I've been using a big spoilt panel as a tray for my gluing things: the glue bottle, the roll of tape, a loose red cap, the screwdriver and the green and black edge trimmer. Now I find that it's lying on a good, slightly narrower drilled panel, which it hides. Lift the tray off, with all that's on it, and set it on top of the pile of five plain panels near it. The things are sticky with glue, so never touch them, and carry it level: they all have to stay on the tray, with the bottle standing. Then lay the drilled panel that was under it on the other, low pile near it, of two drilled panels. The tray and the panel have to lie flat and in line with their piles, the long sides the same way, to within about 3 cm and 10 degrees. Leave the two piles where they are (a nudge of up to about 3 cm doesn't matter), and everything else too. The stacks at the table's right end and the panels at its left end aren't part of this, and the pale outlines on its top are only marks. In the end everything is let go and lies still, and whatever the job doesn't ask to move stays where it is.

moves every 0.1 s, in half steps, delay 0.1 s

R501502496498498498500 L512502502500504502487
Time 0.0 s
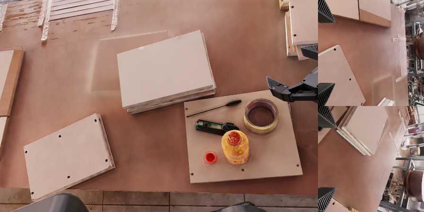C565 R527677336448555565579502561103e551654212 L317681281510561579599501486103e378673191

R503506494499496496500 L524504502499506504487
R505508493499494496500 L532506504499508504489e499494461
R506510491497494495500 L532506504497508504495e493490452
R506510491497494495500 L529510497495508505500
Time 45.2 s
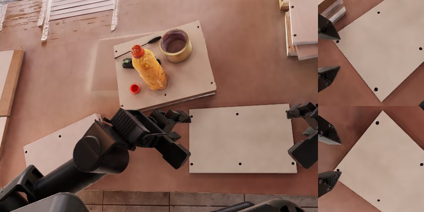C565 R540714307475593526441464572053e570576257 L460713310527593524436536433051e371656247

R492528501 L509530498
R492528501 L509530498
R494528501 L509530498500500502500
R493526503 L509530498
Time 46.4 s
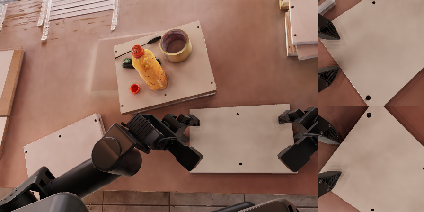C565 R536724307475593526441464572053e573588256 L465723310526593525435536433052e377658246

R456494496500496510500 L529492487501506494500
R458492498500496510500 L528488489499504494500
R458490498500498510500 L528486489499504494500
R454486498500498510500 L525482488499504494500
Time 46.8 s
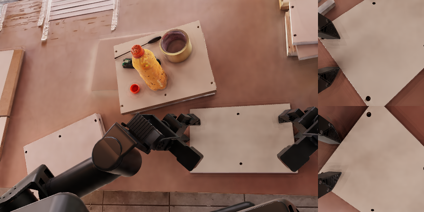C565 R536724307475593526440464572055e573588256 L466723310527593525435536433053e376657247

R451482499500496510500 L521478488499504494500
R441470499500496510500 L510468488501504494500
R435462500500494510500 L502458490501502494500
R424456504502494511500 L492452490501502494500
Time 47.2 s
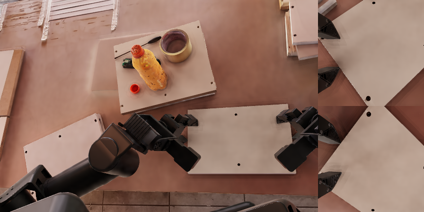C565 R533722307475594525440465572055e572586256 L463721310526593524435536432053e374657247

R420452503502494511500 L486450489501500494500
R416452503502492511500 L480450488501500494500
R414452502502492511500 L478452486501502492500
R421458500502492511500e492482509 L484458487501502492500
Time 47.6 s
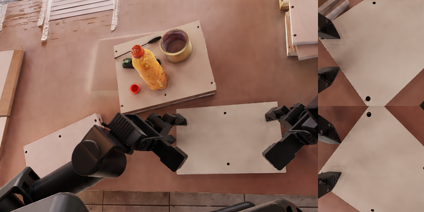C565 R525716307475594525439465571055e571582256 L455714309526593525437536431053e367656245

R427462499502492509500e492484509 L490464486501502494500
R444476496502494509500 L506476487
R454486494500496510500 L518484491501502494500
R462488495500496510500 L524486490501504494500
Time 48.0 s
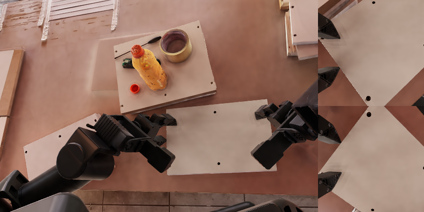C565 R520711308474593525437464569055e570579257 L450711308525593525438536430053e362654243

R462488495500496510500 L524486490501504494500
R462488495501496508500 L526486491501504494500
R462490497501496508500 L526486491501504494500
R462490495500496510500 L526486491501506494500
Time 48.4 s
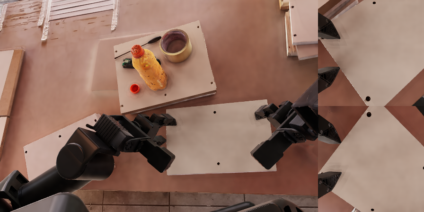C565 R520711308474593525437464569055e570579257 L450711308525593525439536430053e362654243

R462490495500496510500 L526486491501506494500
R464490495500496510500 L526486491501506494500
R462490495500498510500 L526486493501504494500
R462490495501498508500 L526486493501504494500
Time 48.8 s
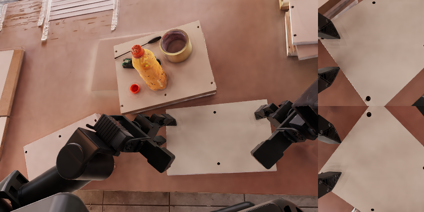C565 R520711308474593525437464569055e570580257 L450711308525593525438536430053e362654243

R452488495502496509500 L514486488501504494500
R440488493500494510500 L503486486501502494500
R432490492500494510500 L495486485501502494500
R432490492501494508500 L495488485501502494500
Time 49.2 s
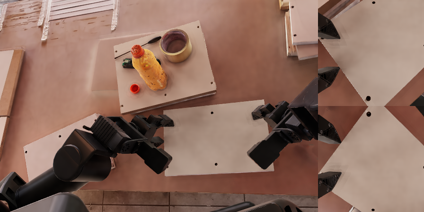C565 R517711308474593525437464569055e571581257 L447711307525593526439536430053e360654242

R433488490501492508500 L495488485501502494500
R432488492500492510500 L495488485501502494500
R438488493500494510500 L501488486501502494500
R441488491502494511500 L501488486501504494500
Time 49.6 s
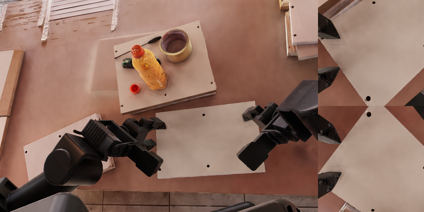C565 R511711307474593524436465568055e571584258 L441711306524593526440536428053e355653239

R439488491502494509500 L499488486501504494500
R435488488501494508500 L495488485503502494500
R435488488500494510500 L495488485503502494500
R437486490500494510500 L495488485501502494500
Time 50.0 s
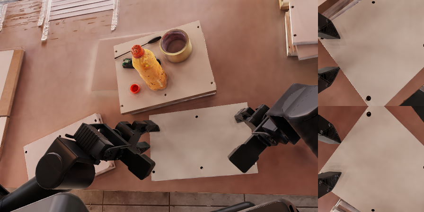C565 R506711307473593524435464567055e572588257 L436711304524593526440536428053e351652236

R437486490501494508500 L495488485501502494500
R441486491501494508500 L501488486501502494500
R443488487501494508500 L501488484501502494500
R441488489501494508500 L499486484501502494500
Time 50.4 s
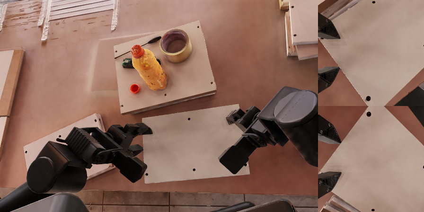C565 R501711306473593524434464566055e573594257 L431711302524593527442536427053e347651232

R439488487501494508500 L495488483501502494500
R439486489502494509500 L497488485501502494500
R439486487500494510500 L497488485501504494500
R439486489500494510500 L497488485503504494500e487500473
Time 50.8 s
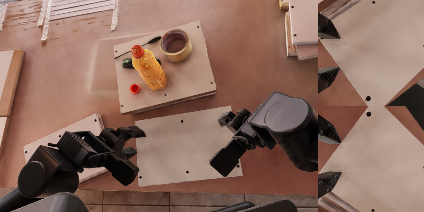C565 R494711305473593523433464565055e573602256 L424711300523593527443535426053e343649228

R445486490501494508500 L501488486503502494500e490502476
R445486490501494508500 L501492482501502494500
R443484491502494509500 L499490484501502494500
R441482491502494509500 L497488483501502494500
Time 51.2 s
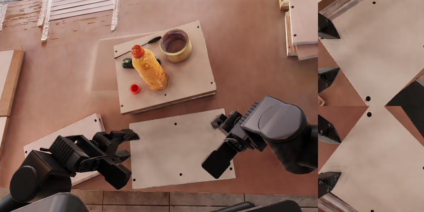C565 R489712304473594522432465564055e573609254 L419711299523593528444536425053e340648224

R441484491502494509500 L497488483501502494500
R441486489501496508500 L497490483501504494500
R443486487501496508500 L497490483501504494500
R447484490502494511500 L501488484501502494500
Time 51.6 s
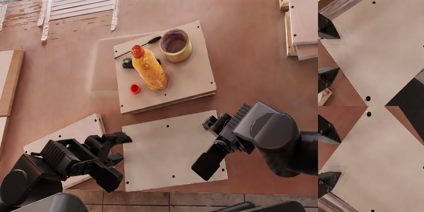C565 R484712303473594522431465563055e572617253 L414711297523593528445536425053e336646220

R449486491501494508500 L503488484501502494500
R447486488501494506500 L501490484501504494500
R443486487501494508500 L497490483501504494500
R443486487501494508500 L497488483501502494500
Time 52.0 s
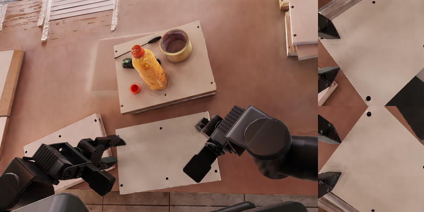C565 R479711302472593522430465562055e570624252 L409711295522593528446536424053e333643217

R443486489501494508500e481548492 L497488483501502494500
R445488490501494508500 L499490484501502494500
R451488491501496508500 L506490487501504494500
R453488489501496508500 L507488485501504494500
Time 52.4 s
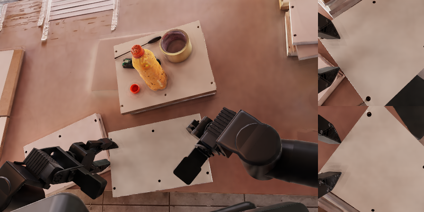C565 R473711301471593521430464561055e567632251 L403711293522593528447536423053e330639213

R449488491503494507500 L503488484501504492500
R445488490501494506500 L501488484501504492500
R445488488501494508500 L499490486501502494500
R447488490501494508500 L501488486503502494500e492490478
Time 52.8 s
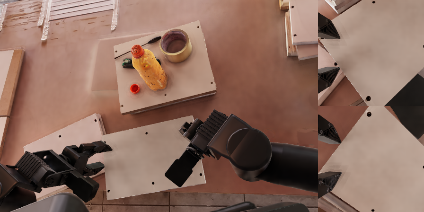C565 R468711300471593521429464560055e563638251 L398711291522593529448536422053e327636209

R447488488501494506500 L503488482501504494500
R453488491501496506500 L509490485501504494500
R453488489501496508500 L506490487501504494500
R451488491501494508500 L507488485501504492500
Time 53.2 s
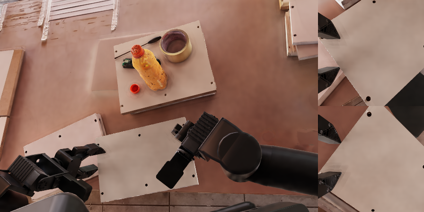C565 R462711300471593521428464559055e558644252 L392711289521593529449536421053e325632205

R447488490501494506500 L503490486501502492500
R445488490501494506500 L503490486501502494500
R445488488501494508500 L501490486501504494500
R447486490501494506500 L503488486501504492500
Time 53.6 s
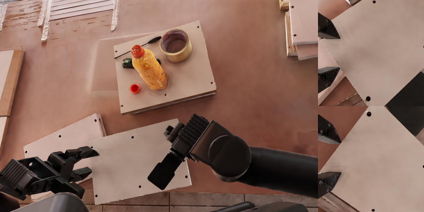C565 R457711299470593521427464558055e555648253 L387711288520593529451536421053e323628203

R453486489501494506500 L508490487501504492500
R451488491501494508500 L506492489501504494500
R449488491501494508500 L506492489501504494500
R445486490501494506500 L502490490501502494500
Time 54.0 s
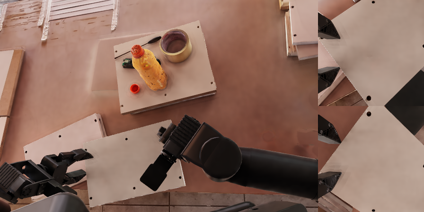C565 R452711299470593520426464557055e550652254 L383711286521593530451536420053e322624200

R445486490501494506500 L502490490501502492500
R445486490501494508500 L502492490501502492500
R445486490499494508500 L502492490501502494500
R451486489499494506500 L508492491501504494500
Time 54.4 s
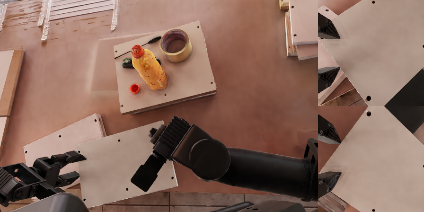C565 R446711298470593520426464557055e545656255 L377711285520593530453536419054e320619197

R451486491501494506500 L509490494501504492500
R449488491501494506500 L507490493501502492500
R447488490501494508500 L503490492501502492500
R445486490501494508500 L503492492501504492500
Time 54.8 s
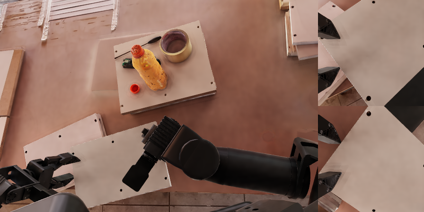C565 R440711298470593519425464556055e540658257 L372711284520593530454536419054e320616196

R445486492501492506500 L503492494501504494500
R445486492501492506500 L503492494501502494500
R452486493501494506500e469516502 L511490496501502492500
R453486491501494506500 L511490496501502492500
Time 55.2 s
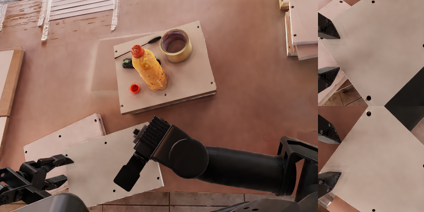C565 R434711298469593519424464554055e534661259 L365711283519593530455536418054e319612194

R449486492501494508500 L509490498501502492500
R446486494501494506500 L505492497501504492500
R446484494501494506500 L504492499501504492500
R446484494501494506500 L504490501501502492500
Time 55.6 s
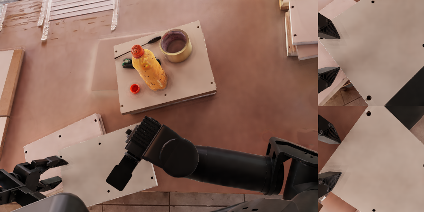C565 R429711299469593518423464553055e529663259 L361711282519593530456536418054e319610193

R446486494501494506500 L506490501503502492500
R451486491501494506500 L510490502503502492500
R451486491501492506500 L510490502501502492500
R449486492501492506500 L510490502501502492500
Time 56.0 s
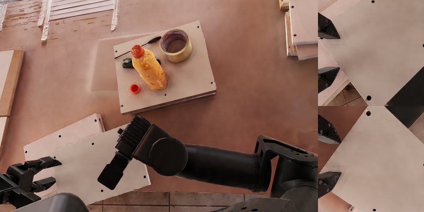C565 R423711300469593518423464552055e523664261 L356711282518593531457536417054e319607192

R448484494501494506500 L507490505503502492500
R448486494501494506500 L507490507504502491500
R446486494501492508500 L507490507501502492500
R446484496501492506500e470496521 L507488507501502492500
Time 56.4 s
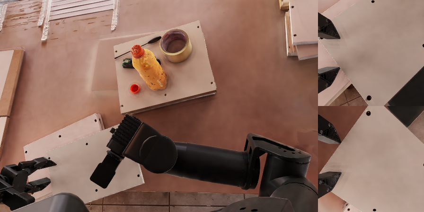C565 R417711301468593518422464551055e518664264 L349711282518593531459536416054e319606192

R450484495501494506500e472494521 L511488508503504492500
R450484497501494506500 L510490510503504492500
R448484496501494506500 L508490510503502492500
R445482498501494508500 L508490514503502492500
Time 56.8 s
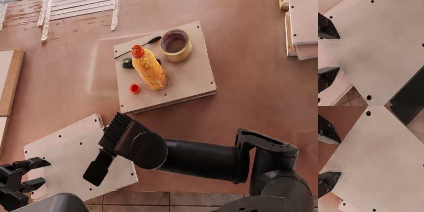C565 R412711302469593517421464550055e514664266 L345711282517594531459535416054e319606191

R447484498501492508500 L508488512504502491500
R447484498501492506500 L510488514504502491500
R447484498501494506500 L510490514503502492500
R450484497501494506500e471486525 L509490516503502492500
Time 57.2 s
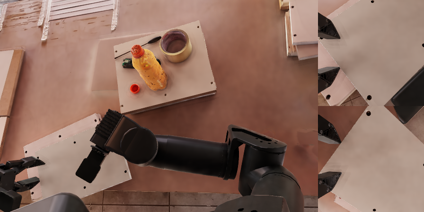C565 R406711304468593516421464549055e508663269 L340711283517593531461536415054e319606192

R451484499501494506500e475484528 L513492517504502491500
R451482503503492505500 L513490519504502491500
R451484503501494506500 L512490521503502492500
R449484501501494506500 L510490520503502492500
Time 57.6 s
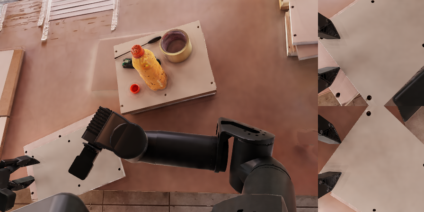C565 R400711306468593516420464548055e503661273 L334711284516593532462536415054e319607192

R449484501501494506500 L512492521504502491500
R447482500501492506500e471482523 L510492520504502491500
R451484499501492506500e473480525 L512492521503502492500
R453484503503494507500 L516492523503504492500
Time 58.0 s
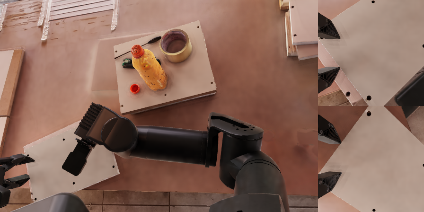C565 R395712308467593515419464546055e498659275 L329711286516593532463536414054e319609194

R453486501501494506500 L516494523504504491500
R453486499501494506500 L516494523504502491500
R456484498501494506500 L518494524505502493500
R458486496501494506500e480480521 L520494522505504493500
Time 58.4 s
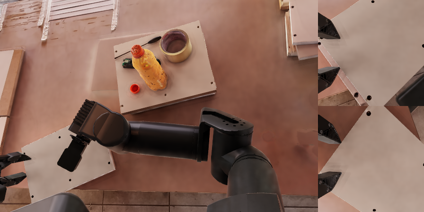C565 R391712311467593515419464546055e494656278 L325712288516593532465536414054e319611195

R458486496501494506500e481478523 L523494520503504492500
R462482499503494507500 L526492523504504491500
R462484495501494506500 L527492521506504491500
R463484491501494506500 L527492519505504493500
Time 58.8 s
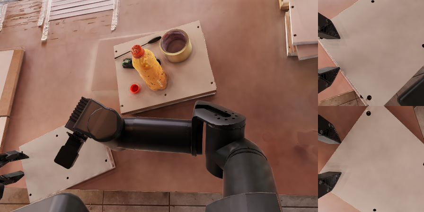C565 R388713313467593515419464546055e492654280 L322712289516593532465536413054e319612196

R463482491501494506500 L527492519505504493500
R465484491501494506500e485482516 L527492519503504492500e503520505
R465484491501494506500e487480518 L527492519503504492500e503522505
R471482493503494507500 L536496517504504491500
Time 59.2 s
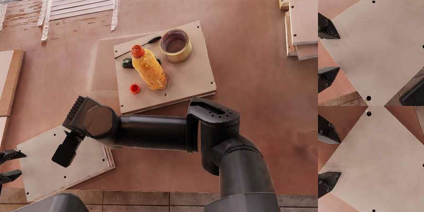C565 R386713313467593514418464545055e490652282 L320712290515593532465536413054e319614197

R474486489501494506500 L539502509504506491500
R474490487501494506500 L539502511504506491500
R474492487501496506500 L538502513504504491500
R472492485501496506500 L536504513503504492500
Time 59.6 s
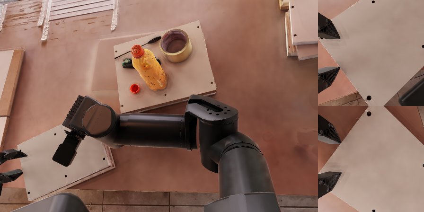C565 R386714315467593515418464545055e490651283 L320714290516593532466536413054e320616197

R473492483501494506500e494488511 L537504511503506492500
R473494481499494506500e494486511 L537504511503504492500
R478492486501494506500 L541502512506504491500
R478492488501496506500 L541502512506506491500
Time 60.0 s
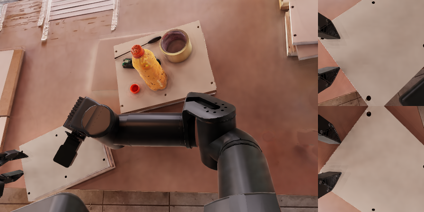C565 R386716314467593514418464544055e490650284 L320715290515594532465535413054e320617197

R478490486501496506500 L541500512504506491500
R477490483499496506500 L541498510501504492500
R477490483499496506500e493494505 L541498510501504492500
R477490483499496506500e493494505 L541498510504504491500
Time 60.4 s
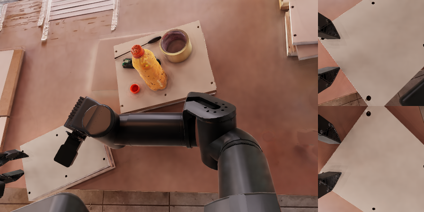C565 R385716314467593515418464545055e490649284 L320716290515593532465536413054e320617198

R479490484501494504500 L541498510504506491500
R479490484501494504500 L541498510504506491500
R479490484501494506500 L539498509503504492500
R479490484501496506500 L539498509503504492500
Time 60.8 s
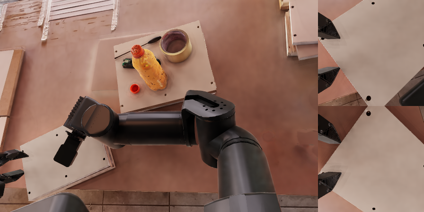C565 R385716314467593515418464545056e490649285 L320716290515593533465536413054e320617198

R479490484499496506500 L541498510503506492500
R479490482499494504500 L541498510504506491500
R484494487500496502500 L529500505501504494500
R492498490 L516502501501502496500
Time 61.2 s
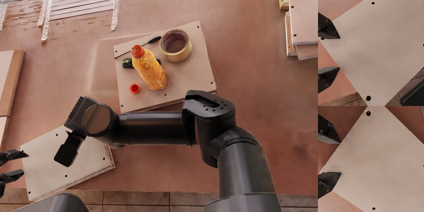C565 R385716314467593515418464545056e490649285 L320716290515593533465536413054e320617197

R492496490 L518500501
R499500496500498500500 L509502498500500498500
R508502499 L497502493498500500500
R512498502 L491498492
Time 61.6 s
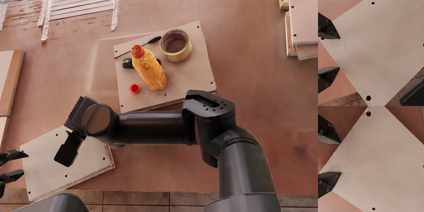C565 R386716314466593515418463544055e490648285 L320716290515593533465536413054e320617197

R515494505e514488513 L487494494
R507480507500502500512e505482517 L489480502500500500512
R497466516502500498512 L492466509500498500513
R489456516502498498527 L492454519502498500527
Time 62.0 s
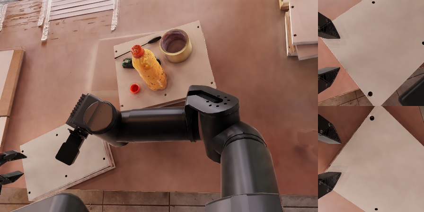C565 R387714315467593514418464545059e492647287 L319714289516593532465535413058e320616198

R487450518502500500521 L494450523502500502521
R483446523502500502535 L497448526500500502535
R481446523500500502526 L499446528502500500526
R489466516500500500517 L500466520502500498517
